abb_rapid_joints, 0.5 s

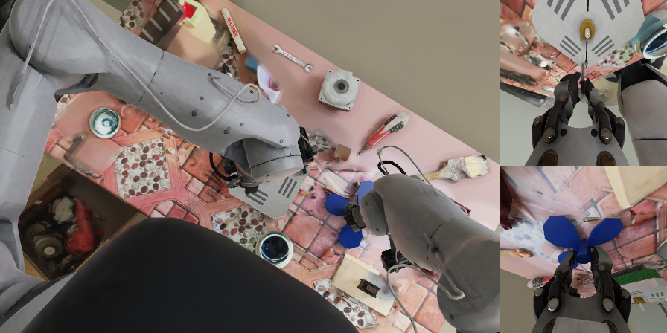R joints 16 -88 -75 -84 -146 1 -21, 374 -160 35, 0 0 -100, -82 57 0, 30. L joints 1 -68 21 -97 -5 33 -71, 293 93 140, -15 13 -98, -66 -75 0, 7. Camera 198 8 1078, 13 8 -99, 54 -84 0
T_ROB_R: MoveAbsJ [15.8,-88.1,-75.4,-83.6,-145.8,1.0,-20.6], vmax, fine, tool0;
T_ROB_R: g_MoveTo 29.7;
T_ROB_L: MoveAbsJ [0.9,-68.4,21.4,-97.2,-5.2,33.3,-70.6], vmax, fine, tool0;
T_ROB_L: g_MoveTo 6.5;

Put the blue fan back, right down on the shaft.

T_ROB_R: MoveAbsJ [19.6,-87.8,-75.1,-87.0,-145.2,0.9,-21.2], vmax, fine, tool0;
T_ROB_R: g_MoveTo 0.0;
T_ROB_L: MoveAbsJ [0.8,-69.8,23.9,-96.6,-7.7,34.0,-68.1], vmax, fine, tool0;
T_ROB_L: g_MoveTo 0.0;
